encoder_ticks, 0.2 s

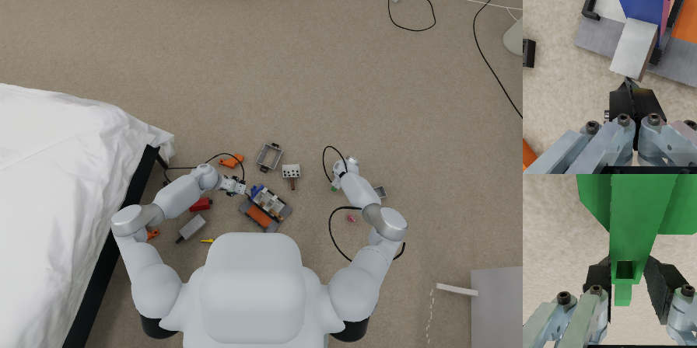R joints -13 56 -45 43 -69 12 -38, 607 -441 51, 39 -31 -87, 60 80 -1, 26. L joints 13 -58 51 -65 3 -3 41, 475 68 73, 8 -49 -87, -92 30 -26, 0. Camera 43 -14 1495, 34 0 -94, 1 -100 0
1901,2688,1535,2536,1261,2188,1616,26,2192,1393,2624,1304,2085,2009,2519,0

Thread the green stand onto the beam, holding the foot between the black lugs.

1904,2676,1540,2562,1264,2188,1609,13,2192,1393,2624,1304,2085,2009,2519,0
